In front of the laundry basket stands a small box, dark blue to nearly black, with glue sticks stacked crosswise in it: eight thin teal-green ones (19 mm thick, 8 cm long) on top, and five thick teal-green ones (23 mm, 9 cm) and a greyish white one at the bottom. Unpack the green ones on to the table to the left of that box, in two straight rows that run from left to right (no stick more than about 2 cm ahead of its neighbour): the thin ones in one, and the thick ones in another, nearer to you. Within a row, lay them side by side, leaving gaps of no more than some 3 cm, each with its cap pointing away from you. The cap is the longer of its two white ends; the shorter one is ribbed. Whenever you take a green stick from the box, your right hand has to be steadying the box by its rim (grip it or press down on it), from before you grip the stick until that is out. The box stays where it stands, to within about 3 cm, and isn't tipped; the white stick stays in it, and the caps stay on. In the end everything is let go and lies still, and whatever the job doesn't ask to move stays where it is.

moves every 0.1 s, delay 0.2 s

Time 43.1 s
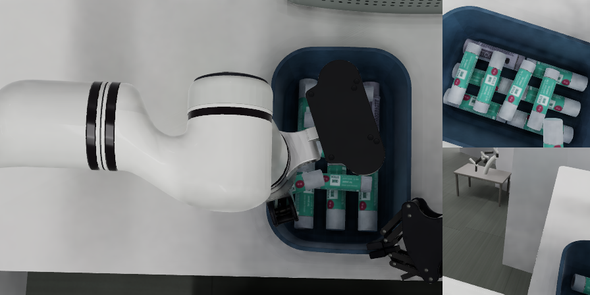C577 R519711260419557485472486595002e597640226 L491702277506600501534499406018e434611276

L466507511500480501490e471511487
L467509510500480501490
L466510510500480500490
L467510511500480500490
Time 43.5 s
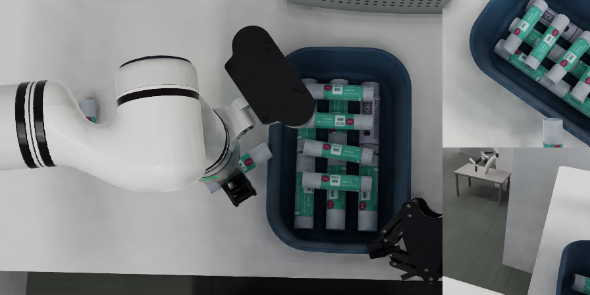C577 R519711260419557485472486595002e597640226 L478705282504600503560500420018e423613272

L467510510500480500490
L468510511501480500490
L467510511501480500490
L467510511501480500490e481509481
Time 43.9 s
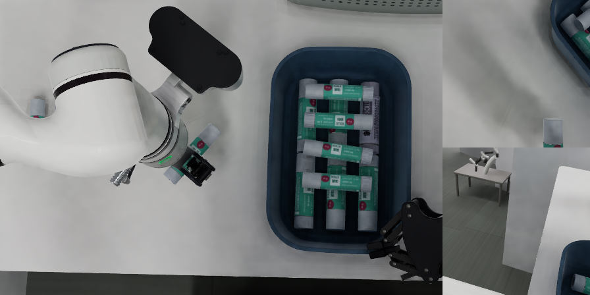C577 R519711260419557485472486595002e597640226 L463709287503600504582500443018e412615266

L467511510501480500490e484510481
L466513508500480500490
L470514509500481500490
L475513508501483500490
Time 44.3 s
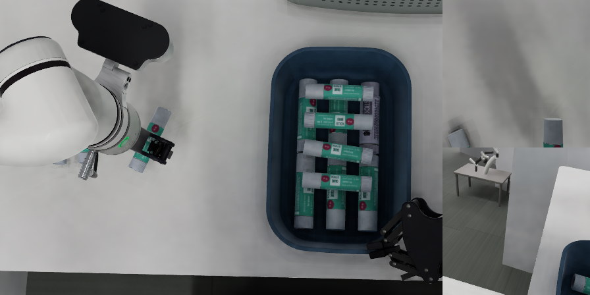C577 R519711260419557485472486595002e597640226 L451713291502600506594500465018e406617260

L483511505501487500490
L487511504501489500490
L492511504501489499490
L494511502500490499490
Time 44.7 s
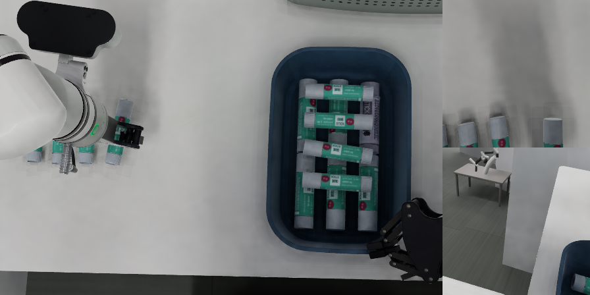C577 R519711260419557485472486595002e597640226 L443718294500600507599501488018e404620256

L495509501500492500490
L498505501500496500490
L500504501e502507495
L500505501500499499490e502507495
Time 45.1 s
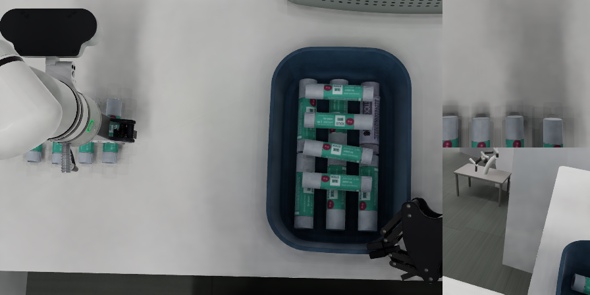C577 R519711260419557485472486595002e597640226 L441721295499600507600501497018e404622255

L500507498
L500506499
L500506500500499500490
L499505500
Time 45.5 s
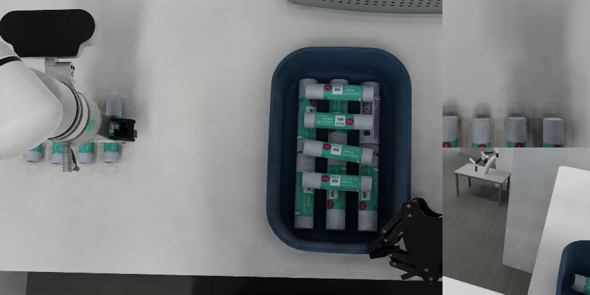C577 R519711260419557485472486595002e597640226 L441723295500600507600500498018e404623254

L500503499500500500514
L501502499500500500512
L500502499500500500509
hold
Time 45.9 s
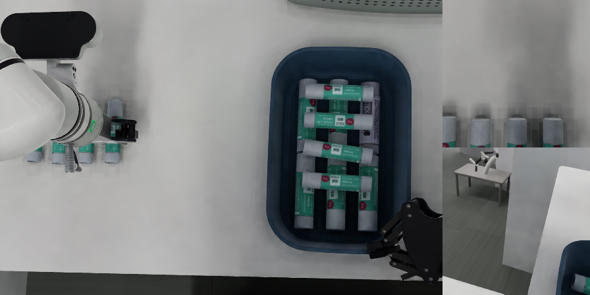C577 R519711260419557485472486595002e597640226 L441724295500600507600500499028e405624253

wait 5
L500485500
L500470500
L504462502501508501500
L508462500500515501500
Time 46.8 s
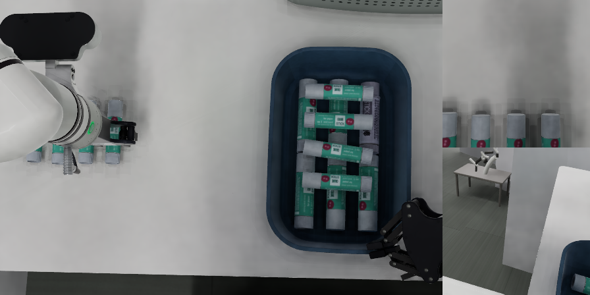C577 R519711260419557485472486595002e597640226 L441719294500600507600500499029e404622254

L519469498499518501500
L526475497499519501500
L533484494499521501500e516500515
L534491494499520501500e520505515
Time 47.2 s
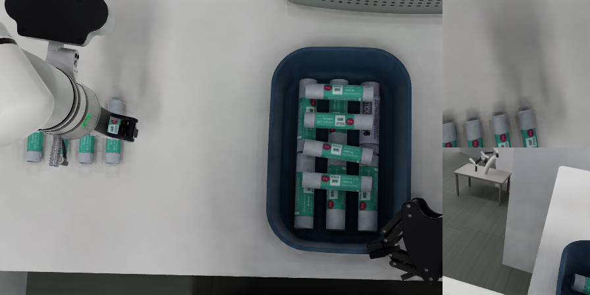C577 R519711260419557485472486595002e597640226 L448706293500600506597501474029e404616259

L536495493499520500500
L536497494500520500500
L536499492499520501500
L536499493499520501500
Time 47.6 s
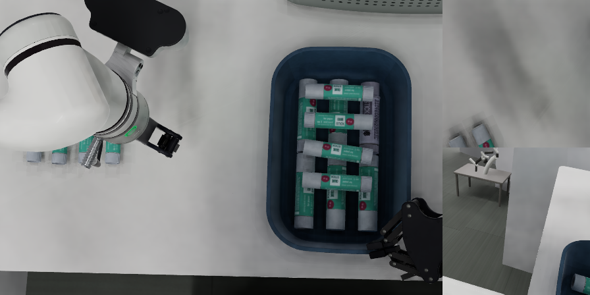C577 R519711260419557485472486595002e597640226 L461704290501600505585502447029e413616265

L536498493499520500500
L536498493499520500500
L536499493499520500500e531504509
L536499493500520500500e532505507
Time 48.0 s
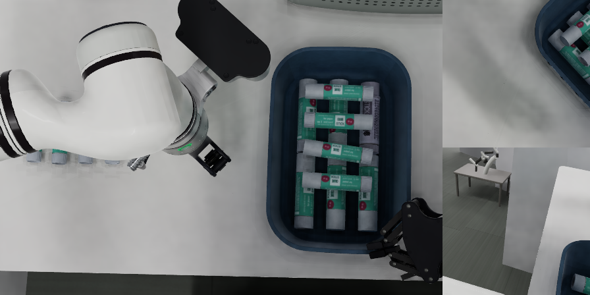C577 R519711260419557485472486595002e597640226 L476704287501600503566502425029e424617271

L536499493500519500500
L535498493500520500500
L535499492499520500500
L536500492499520500500
